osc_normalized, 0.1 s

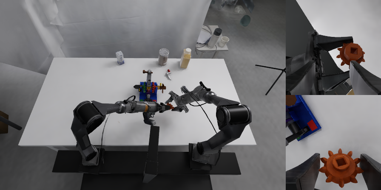R 272 -154 76, 12 54 -83, -54 -66 -51, 56. L 230 -107 128, 19 -87 -45, 46 48 -74, 44. Camera -173 38 927, 52 -2 -85, -1 -100 2

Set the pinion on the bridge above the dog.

[-0.003, 0.001, 0.001, 0.000, 0.000, 0.000, 0.71, 0.004, 0.005, -0.017, 0.013, -0.014, -0.011, 0.17]
